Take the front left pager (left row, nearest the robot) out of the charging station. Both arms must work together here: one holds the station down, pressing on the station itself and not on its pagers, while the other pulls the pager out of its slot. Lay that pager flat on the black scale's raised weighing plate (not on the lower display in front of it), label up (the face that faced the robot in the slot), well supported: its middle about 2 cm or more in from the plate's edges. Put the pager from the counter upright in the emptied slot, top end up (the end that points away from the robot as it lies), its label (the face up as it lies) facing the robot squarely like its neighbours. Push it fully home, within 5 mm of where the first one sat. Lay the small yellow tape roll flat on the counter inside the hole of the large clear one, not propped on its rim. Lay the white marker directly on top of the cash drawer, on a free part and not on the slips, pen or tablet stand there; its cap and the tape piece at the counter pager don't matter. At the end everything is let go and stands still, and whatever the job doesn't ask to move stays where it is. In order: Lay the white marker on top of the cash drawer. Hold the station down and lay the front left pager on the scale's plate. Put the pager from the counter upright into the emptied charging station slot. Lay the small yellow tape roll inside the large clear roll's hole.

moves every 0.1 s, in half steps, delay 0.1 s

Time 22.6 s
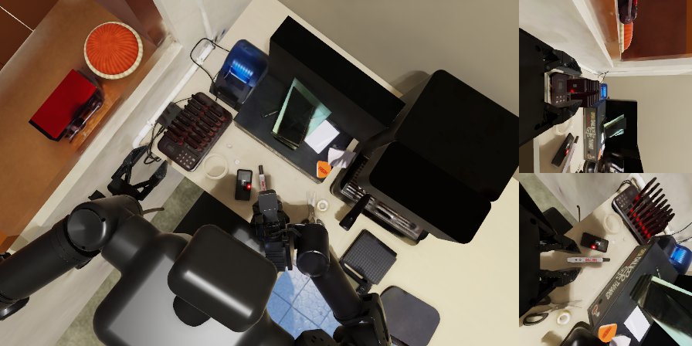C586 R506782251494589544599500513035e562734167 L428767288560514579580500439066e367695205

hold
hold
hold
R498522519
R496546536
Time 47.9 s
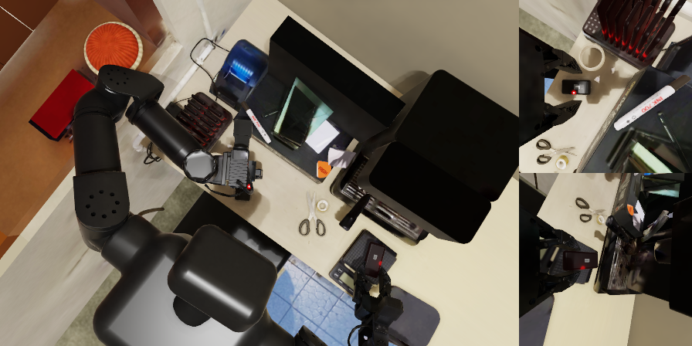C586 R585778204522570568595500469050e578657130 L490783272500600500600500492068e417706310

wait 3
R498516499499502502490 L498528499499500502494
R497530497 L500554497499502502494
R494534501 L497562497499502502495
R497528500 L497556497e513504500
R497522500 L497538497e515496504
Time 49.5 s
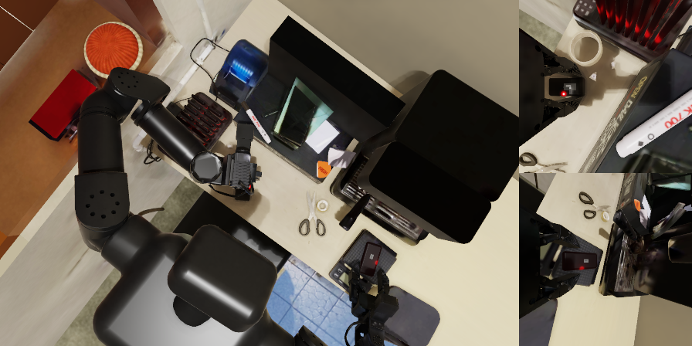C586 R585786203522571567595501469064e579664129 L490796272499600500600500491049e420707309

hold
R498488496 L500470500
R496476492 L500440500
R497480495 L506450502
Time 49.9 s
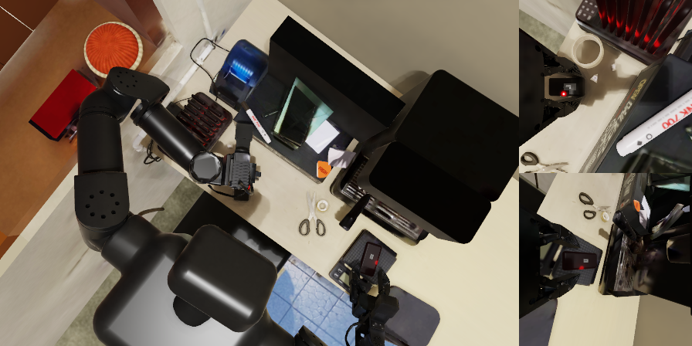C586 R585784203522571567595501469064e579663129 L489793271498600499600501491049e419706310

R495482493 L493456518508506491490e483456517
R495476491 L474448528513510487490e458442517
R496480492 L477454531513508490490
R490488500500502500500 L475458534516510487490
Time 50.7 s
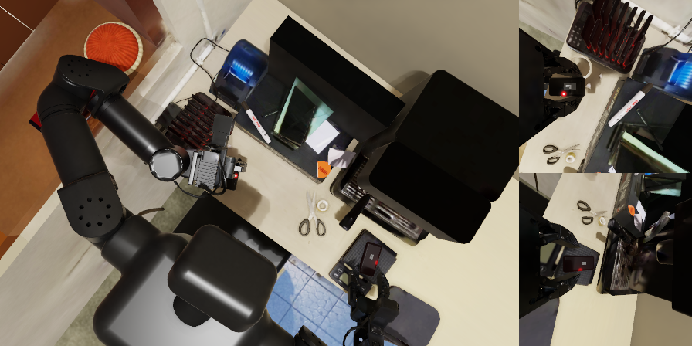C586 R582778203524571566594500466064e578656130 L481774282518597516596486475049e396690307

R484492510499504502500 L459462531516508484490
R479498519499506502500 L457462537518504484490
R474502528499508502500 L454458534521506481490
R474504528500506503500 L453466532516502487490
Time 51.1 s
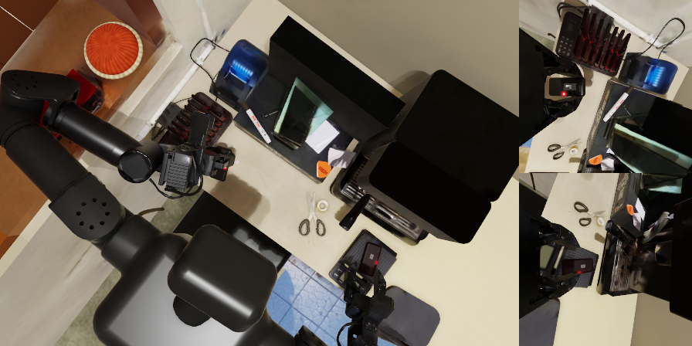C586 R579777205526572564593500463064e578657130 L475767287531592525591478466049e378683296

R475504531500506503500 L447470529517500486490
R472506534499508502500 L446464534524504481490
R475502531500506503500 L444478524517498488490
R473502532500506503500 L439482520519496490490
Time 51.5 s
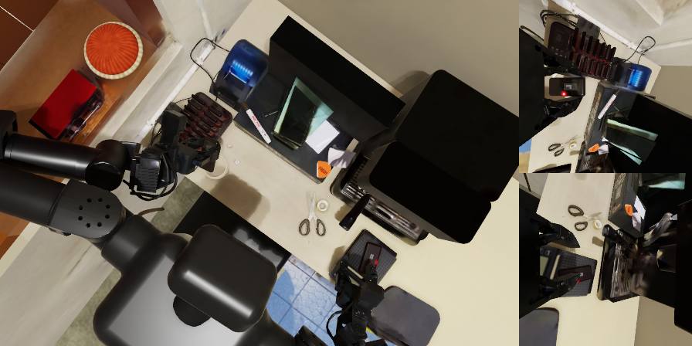C586 R574779210528573562591500459064e579662129 L466760292543583536587473458049e359673269

R471504536499508502500 L436478515527500483490
R460502545500510503496 L417488512530494486490
R460504545500510503500 L414500507530490489490
R459504547500510503500 L426506499530490489490e504488423
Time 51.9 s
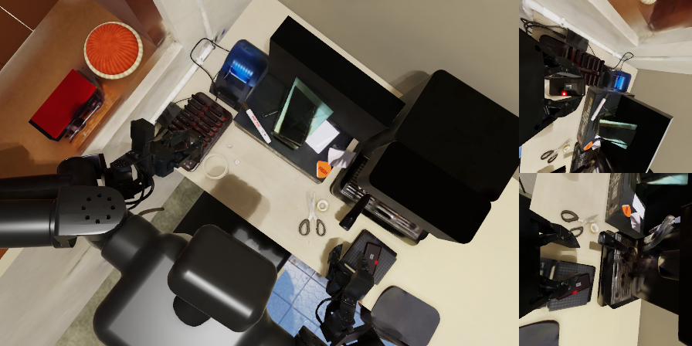C586 R568780217532575558588500452062e579672129 L454754297554564554582472451049e354663242

R462502546500510503500 L433510497532490490490e503516440
R461502548502508504500 L447514492533492491490
R462502546500508503500 L453512498533490491490
R462502546499510504500 L462512500536490491490
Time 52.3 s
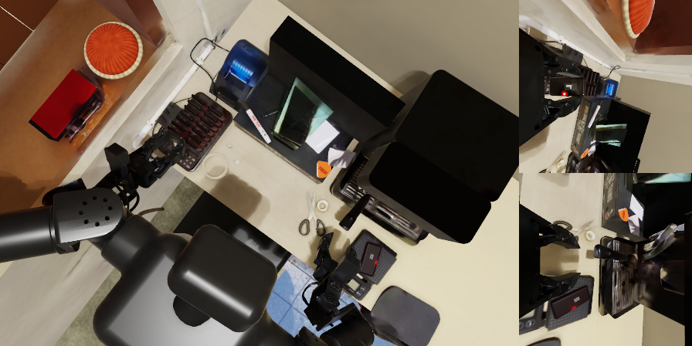C586 R562782224535576555584500446060e579685130 L444755296555548569583478449049e355666229

R461500548499510504500 L467512502539490491490
R462500549500510503500 L472516503537490489490
R462500549500508503500 L475516505537490489490e553606404
R468500546500508503495e471580520 L481518505535492492490e564604410
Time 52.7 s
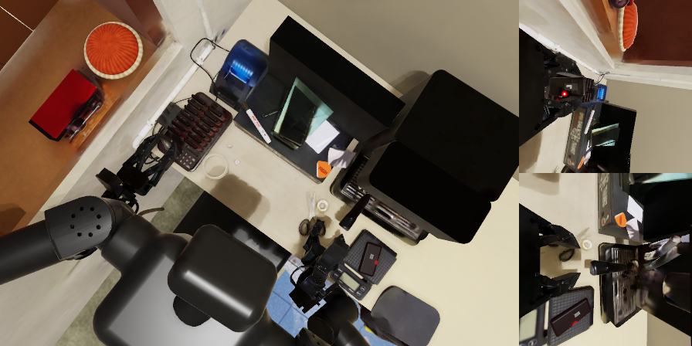C586 R555782232538577551580500440060e576700133 L438757295554524581584486448049e360683214

R477496541500506503495e470568517 L482516509531490494490
R479500529499506504500 L488512508525492495490
R489500517 L495506506514496496490
R490498515500504500500 L496506505511496496490
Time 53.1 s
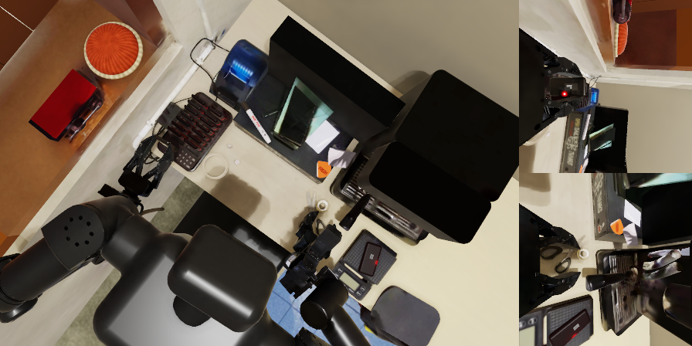C586 R551782239539578549578501437056e572712137 L434760296550506586586493450049e370699203

R493498515 L496504502514498496490e532540483
R488500518 L496508502513498497490e534540484
R491500514499502502500 L493504505510496498490
R491500511 L496502505510498498490
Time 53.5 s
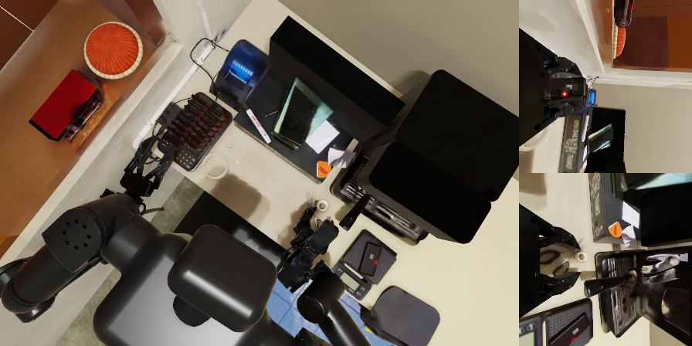C586 R549782241540578548576500435056e570716139 L434761296549499587587495451049e375706201

R493498512 L497502503508498499490
R494500511500502500500 L499504502508498499490
R494500511 L496502502510498498490
R494500508 L497502503506498499490
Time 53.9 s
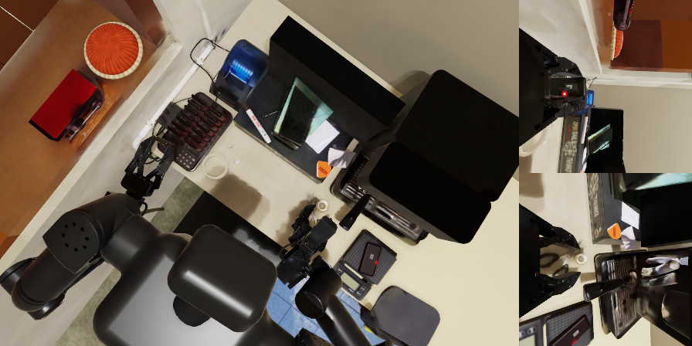C586 R548782243541579547575500434056e569719141 L433762296548492587587497451049e377710201

R497500503
Re491506495
Re491506495 L499496502
hold
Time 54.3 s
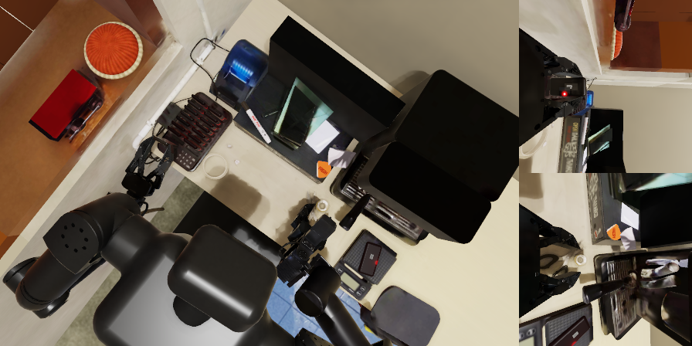C586 R548782244541579547575500434056e568720142 L433762296548492587588497452049e378712201

hold
hold
hold
hold
hold
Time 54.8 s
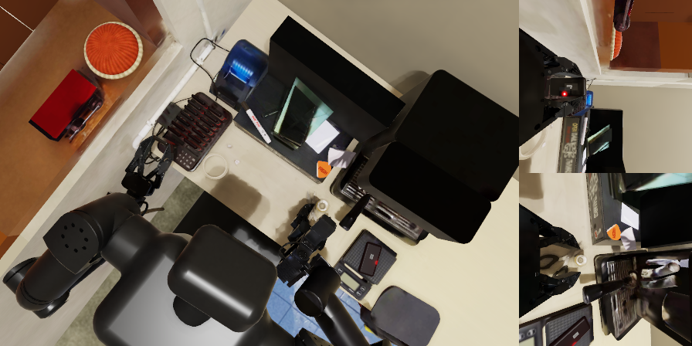C586 R548782244541579547575500434056e567721142 L433762296548492588588497452049e378712201

hold
R505512507496516505500
R510526513494530508500
R511530522495536509494
R513530521494538508494
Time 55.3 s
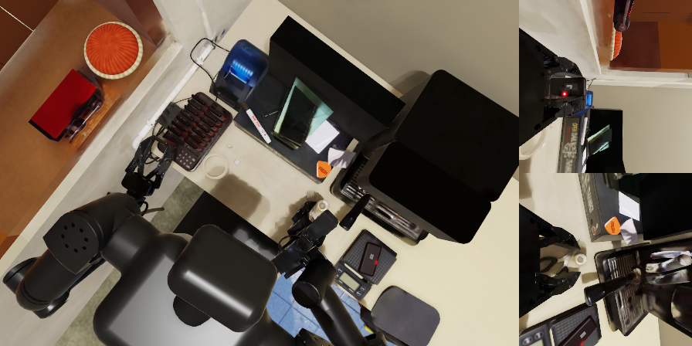C586 R549785245544581539566500425055e563726145 L433762296548492588588497452049e378712201

R515534520495528506495e438552522
R518542512498520506500e462530518
R518530507499510502500
R512516505
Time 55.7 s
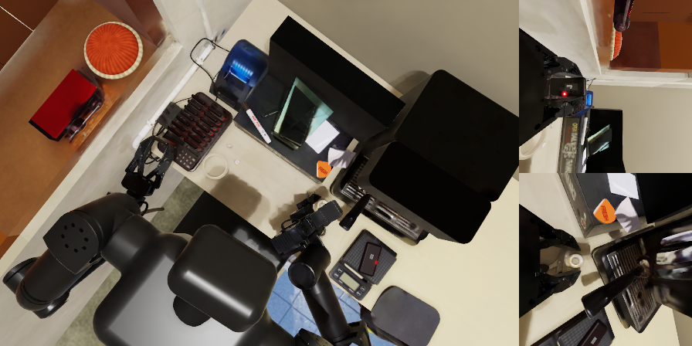C586 R552792249546584529552501415050e554735150 L433762296548492588588497452049e378712201

R504508501500502500477
R503504500500500500477
R500502500500500500483
R501502498498500499493
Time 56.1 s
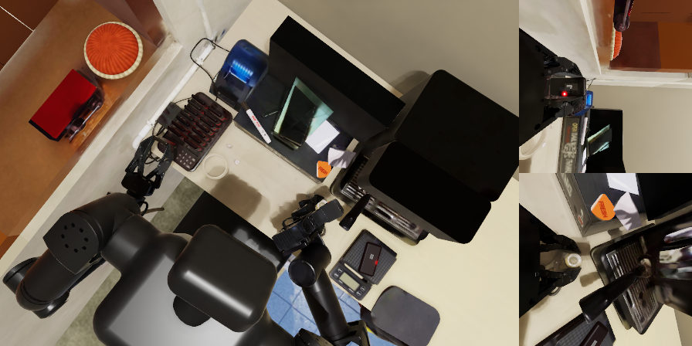C586 R553793249547584529551501414035e553736150 L433762296548492588588497452049e378712201

R501502498498500499493
R501502498499500502493
R491474492 L502502501501502498490
R480446486 L502502501503506497490
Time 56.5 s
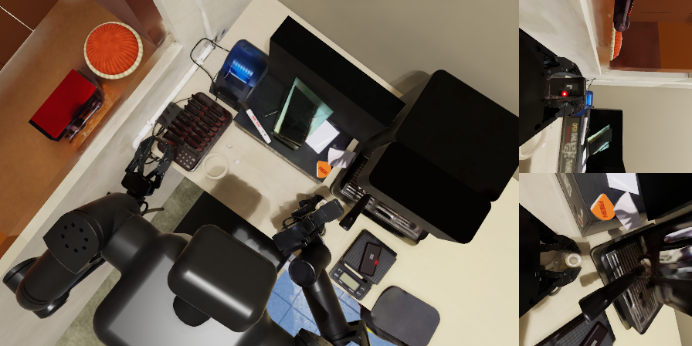C586 R553792249547584528552500414035e551737150 L433762296548491587588497452049e378712201

R482458490e352544472 L503504503
R479476485499502504490e385524486 L503504503501504498490
R470468496500492500490 L503504503503504497490
R447474514502478501490 L503506503503506497490
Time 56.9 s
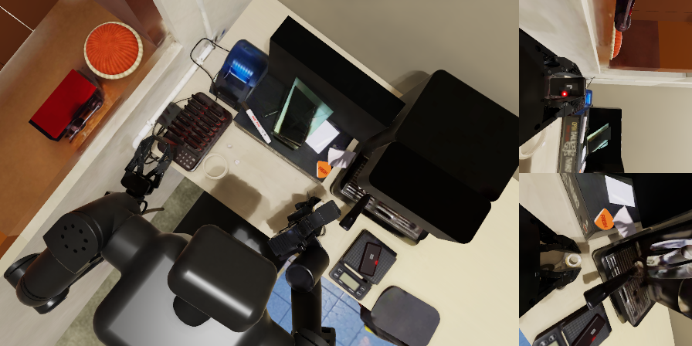C586 R548785248546584529554500416035e530743146 L433762296550490586586497450049e378713203

R440490526500468503490e477506509 L503506503503506497490e509516505
R435496532502462501490e489506514 L503504503503506497490e512514502
R436494533503464503490 L501502506503504497490
R435494532502464501490 L501504506503506497490
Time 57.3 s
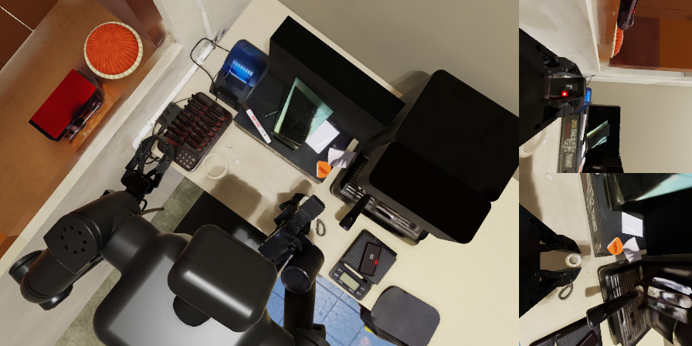C586 R534783253535584541574501433035e526744149 L433763297553487584584496446049e379716205

R436494533501464498490 L503504503503506497490
R436496533503462500490 L504506501503504497490e517516496
R435496532503462500490e504508529 L503504503503504497490e522516489
R438496532501462498490e500508534 L499504504
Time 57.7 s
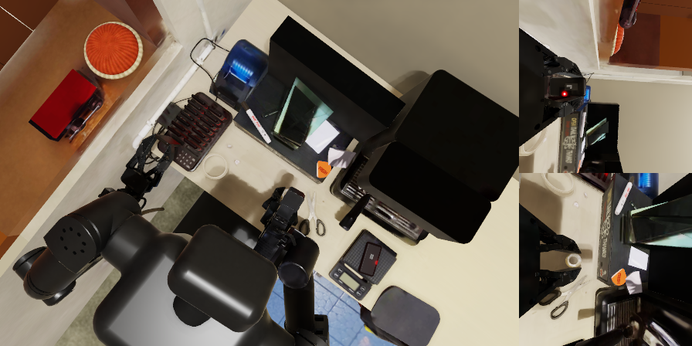C586 R522782259525584548588502452035e528745153 L434763297556485581582495443049e380718206

R434496533503464500490 L499504504503502500490
R436496533503464500490 L502504504501504498490
R435496532501462498490 L502504504503504497490e515514497
R434494533503462500490 L503504503e522516492
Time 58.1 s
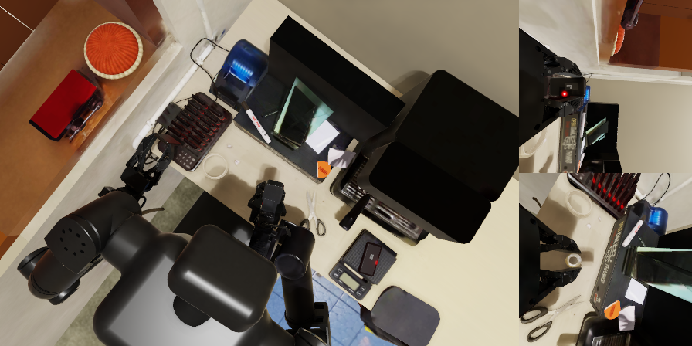C586 R509782264511584554597502477035e530746161 L434764297558483580581495441049e381720206

R434494533503462500490e543498558 L499506504503500497490
R435494532501462498490e549494566 L499504504
R439496533503462497490 L502504504
R436494533503462497490 L503502503e518510491
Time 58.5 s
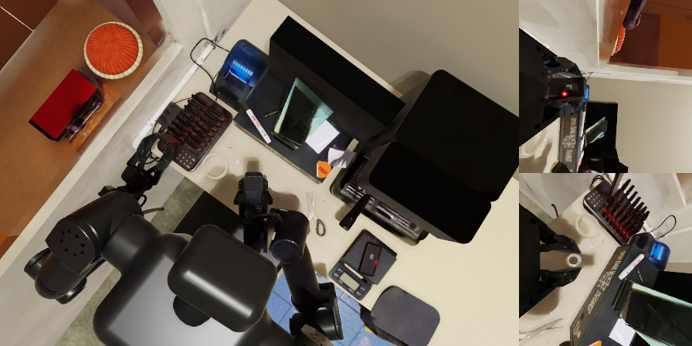C586 R493782270494583555600503507035e537746174 L434765298558481579580494440049e384722205

R435494532503462497490 L503504503501502498490e523510488
R432496532501462498490e540476584 L499500504
R435500532503462497490e546468589 L499502504
R446504531502464494490 L500504503501500498490
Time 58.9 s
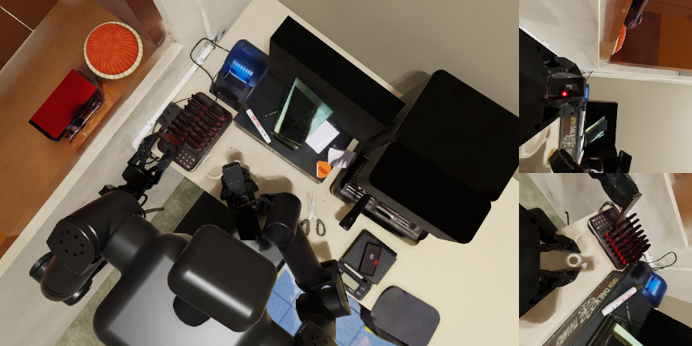C586 R479782276479583552594502533035e541743188 L434765298558480579579494440049e387724204

R453504526501470496490 L500504503
R459502521500476497490 L502504501e514510496
R479500513501488498490e528470544 Le514506493
R483500512501490498490e534468541
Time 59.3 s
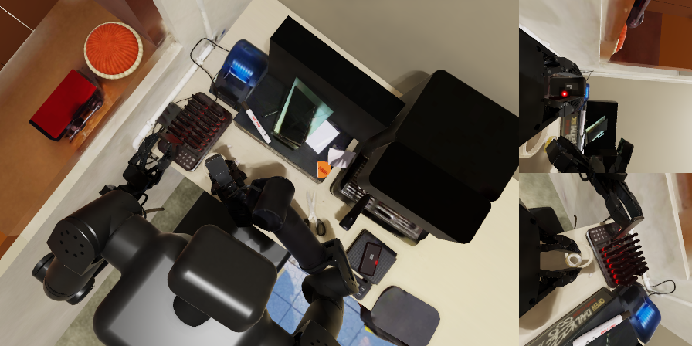C586 R470783279472583548588502548035e544739199 L434766298559480578579494439049e388724204

R488508511501488496490 L500498503
R483504512501488498490
R484500510501492498490e515474533
R488500508501494498490e517472532 L502500501501500498490
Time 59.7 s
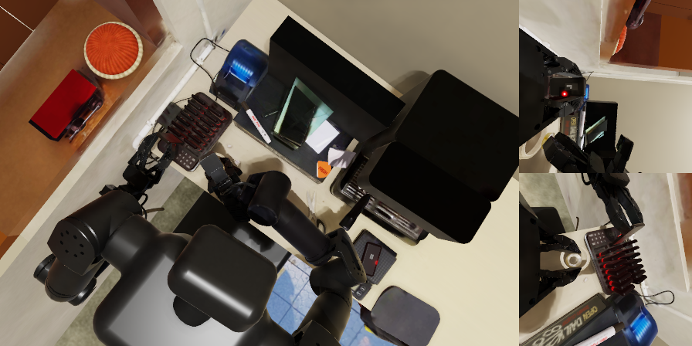C586 R466784280469584545584502554035e548734206 L434766298558480579579494440049e388725204

R492502509501494498490
R492502506500494500490
R491500505500494500490 L500502500
R489498507501494498490
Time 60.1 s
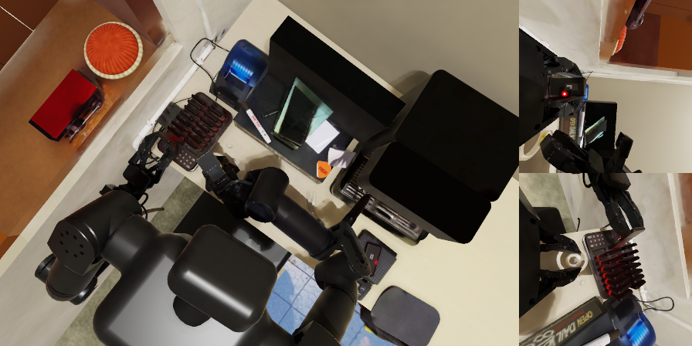C586 R465785281468584544582501558035e550731210 L434766299558479579579494440049e389725204

R491500505e505482522
R495500503e507484516
R502500504 Le508504496
R503498503 Le508504496
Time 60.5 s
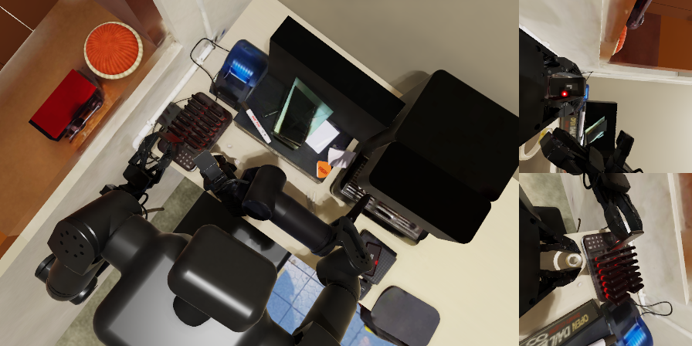C586 R463785282467584544580501559035e550728212 L435766299558479578579494439049e389725204

hold
hold
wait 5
R500504500 L500504500
R500508500 L500504500
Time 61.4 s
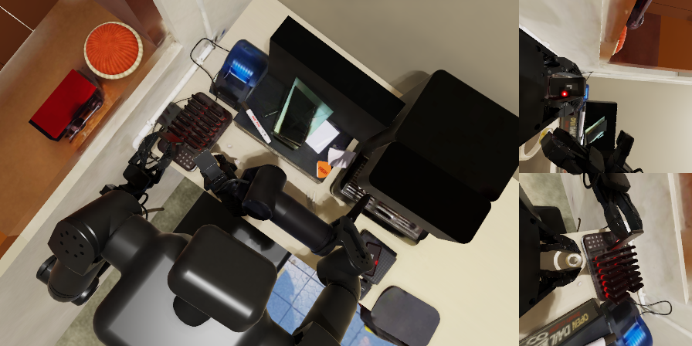C586 R464785282467584544581500559035e550728212 L434766299558479578579494439049e390726204

R498512499 L500506500
R500512497 L501506498
R500514497 L501506498
R500514497 L501506498
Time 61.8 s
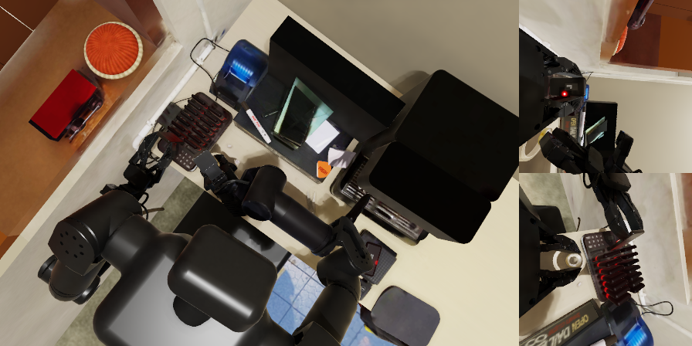C586 R463786282467584544581500559035e551728212 L434766299558479579579494440049e390726204

R501514496e506494505 L501506498
R500512497e506492505 L501506498
R504512498498498499490 L501506498
R501512498 L501508498
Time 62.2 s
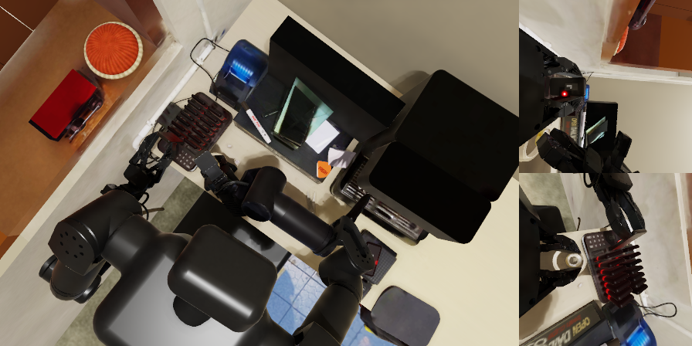C586 R463788282467584543580501560035e552728212 L434767299558479579579494440049e391727205

R503514500 L501508498
R501512498 L501506498
R500512497 L501506498
R500514497 L501506498
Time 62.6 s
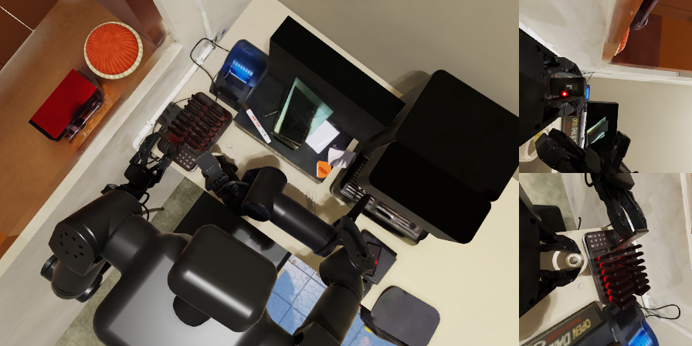C586 R464790282467584544580501560035e552728212 L434768299558479579580494440049e391727205

R500514497 L503506497e513506497
R500512497 L503508497e514506496
R500508497500500500514 L496508499
R500506497500498500510 L491508498
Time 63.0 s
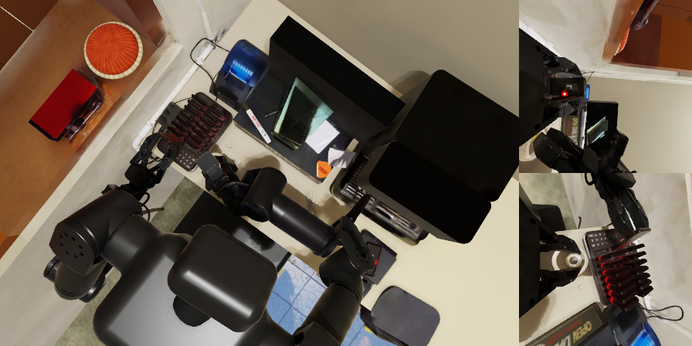C586 R464792282467584544580501560036e552728212 L435768299558478578579494439049e392728205

R500504497500498500507 L491510498
L493510496
L494508495
L493506496
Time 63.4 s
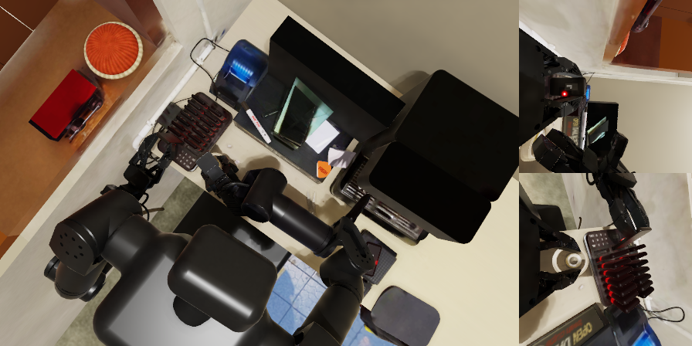C586 R464792282467584543580501560044e552728212 L433769299558478578579494439049e392728205

R498498499 L498508499496500505490
R498494499 L502508501494500508490
R500492500 L503506503492500509490
R500492500 L502504501494500508490
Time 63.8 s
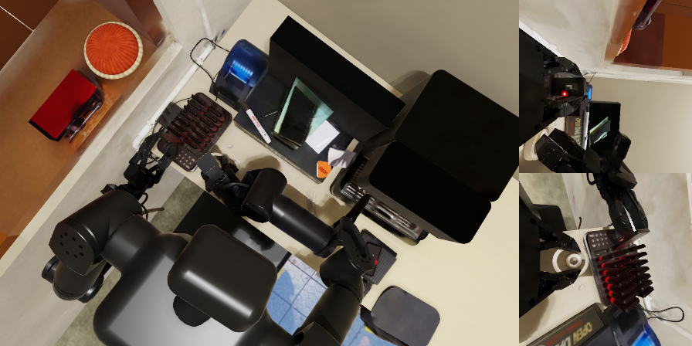C586 R464792282467584543580501560044e552728212 L434770299559482579579495439049e391727204

R500492500 L503502500492500509490
R500490500 L504502501492500509490
R500490500 L504500501492500509490e468472497
R499492502 L504502501494498508490e466476506
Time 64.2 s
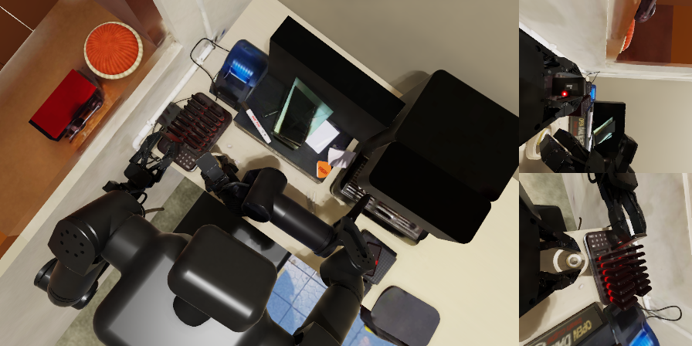C586 R464790282467584543580501560044e552727212 L435771300559490580580496440049e389723201

R497492500 L507504498494502508490
R499490502 L508504499492502509490
R499490502e504490511 L509502502493502512490
R499492502e505490509 L504500501495500509490e473476504
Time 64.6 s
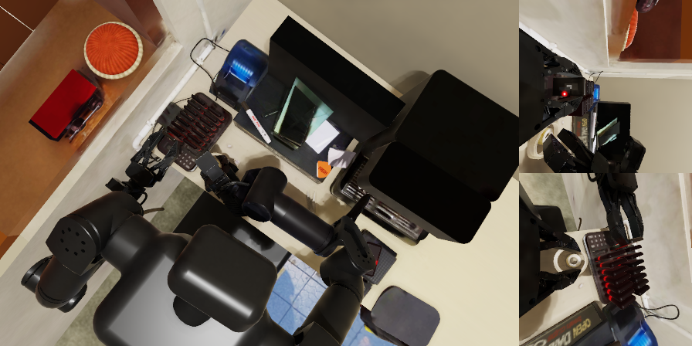C586 R464789281467584543580501560044e552727213 L437772301560497580580498440049e384719201

R500492500 L501502498e476488514
R498490499 L505510494
R498490499 L504514495
R499492502 L503510497
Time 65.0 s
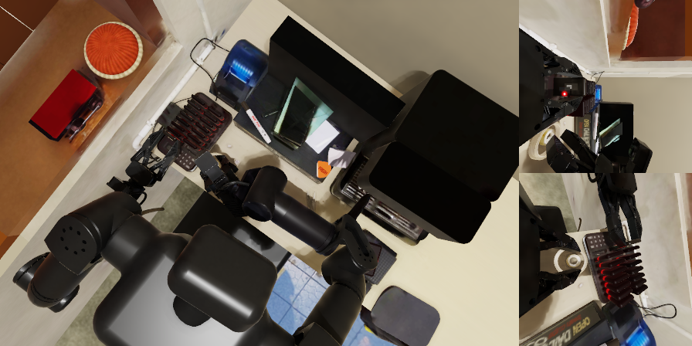C586 R464787281467584543580501560044e553726214 L437773301559499580580499441049e382717203

R499492502 L503510497
R499490502 L503512497
R500488500 L503514497e495504512
R497490500 L503510497e494502511
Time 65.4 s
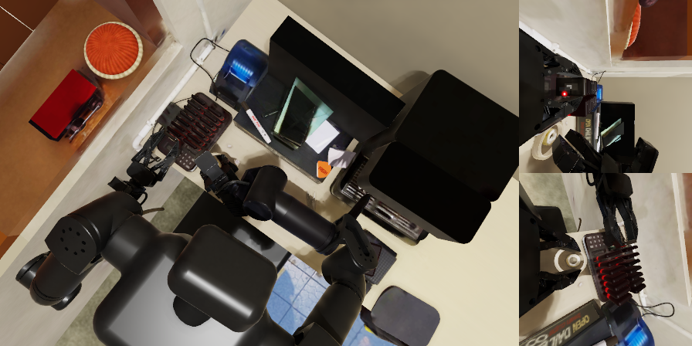C586 R464786282467584543580501560044e553726214 L437774301559499580580500441049e382718203

R497492500 L503514497
R498492499 L501518496
R500490500 L501522496
R499492502e505490509 L501522496
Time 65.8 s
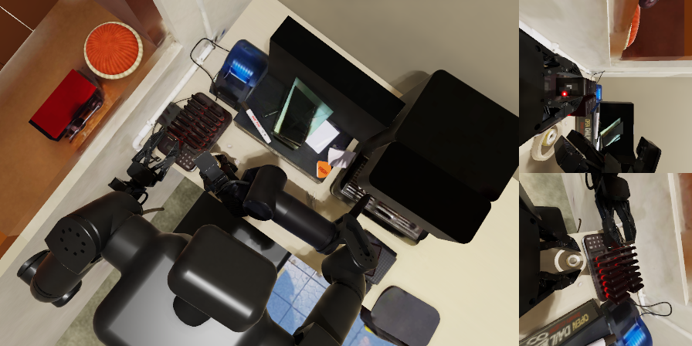C586 R464784281467584543580501560044e553725214 L437774301560497580580500440049e382719205

R499496502e504490508 L501522496495500503490
L500500500500500500490
hold
hold
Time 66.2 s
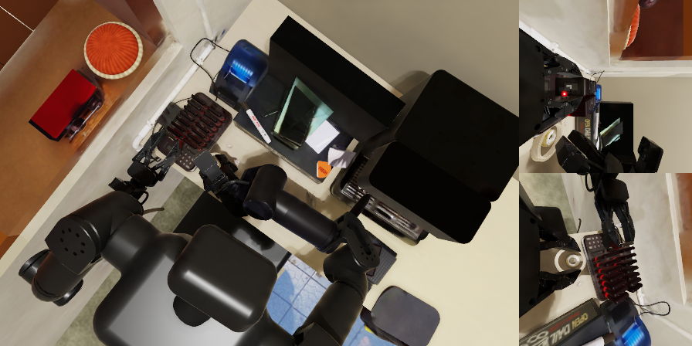C586 R463784282467584543580500560044e554724215 L437774301560497580580500440049e382720205

hold
L500502500500500500515
L500502500500500500515
L500502500500500500513
L501500498500500500506
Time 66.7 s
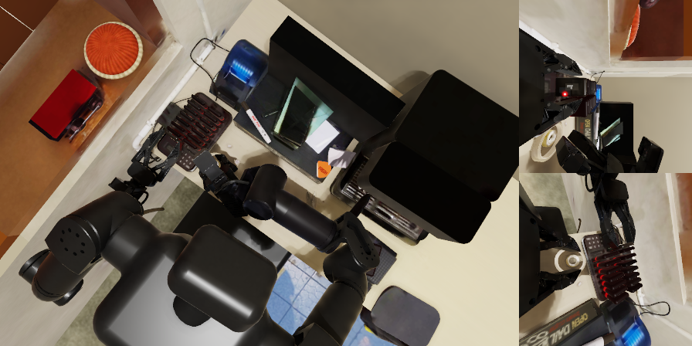C586 R463784282467584543580501560044e554724215 L437774301560497580580500440062e382720205

hold
hold
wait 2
R512482492 L488500483
R521466484 L477502468
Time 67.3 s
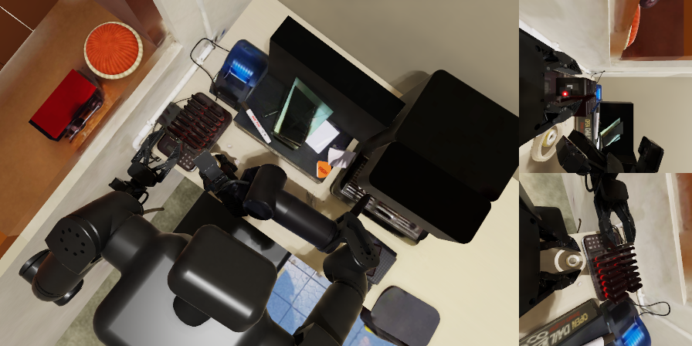C586 R464783281467584543580501560044e554724215 L437774301560496580580500440063e382720205

R528458484 L467500458
R527462486 L470494457
R520474491 L475494467
R522472489 L473484460
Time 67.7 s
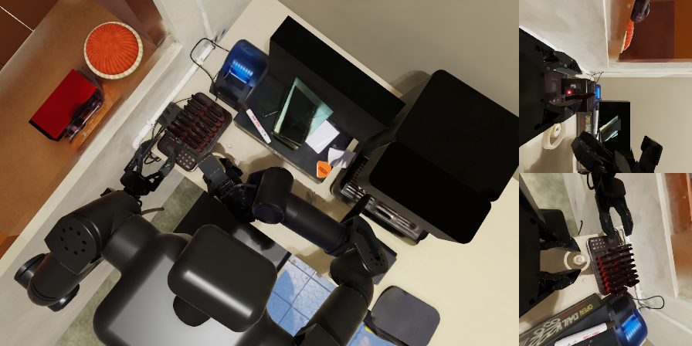C586 R468776278466584543580501560044e558722213 L432772294560496580580500440063e381717202

R524464483 L468468448
R519472492 L475478461
R508490499 L490496484
hold
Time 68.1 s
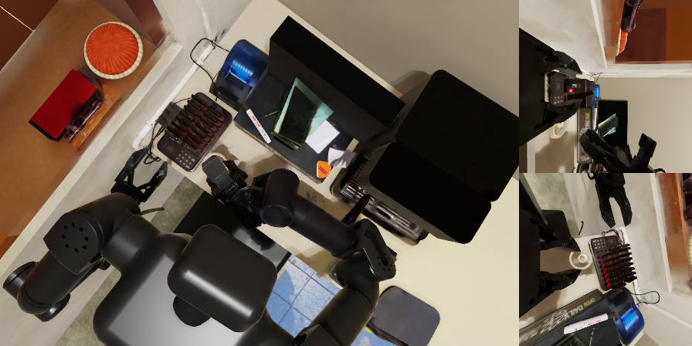C586 R471771276466584543580501560044e561721212 L428768287560497580580500440063e379711199

hold
hold
hold
hold
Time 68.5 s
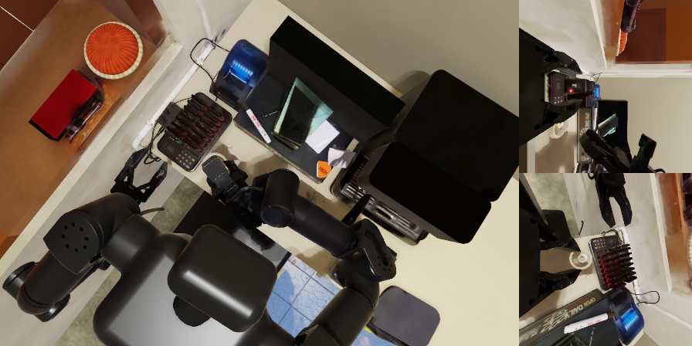C586 R471771275467584543580501560044e561721212 L428768287559497580580500441063e379711199

hold
hold
hold
hold
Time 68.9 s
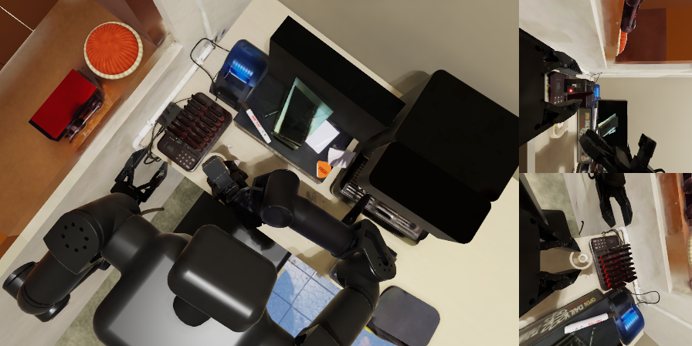C586 R471771275467584543580501560044e561721212 L428768287560497580580500440063e379711199

hold
hold
hold
hold
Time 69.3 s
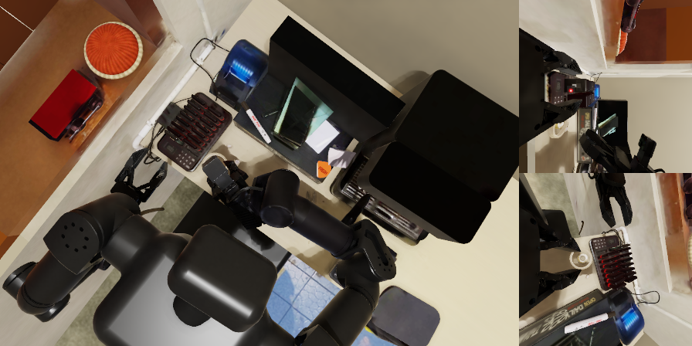C586 R471771275467584543580501560044e561721212 L428768287560497580580500440063e379711199

done
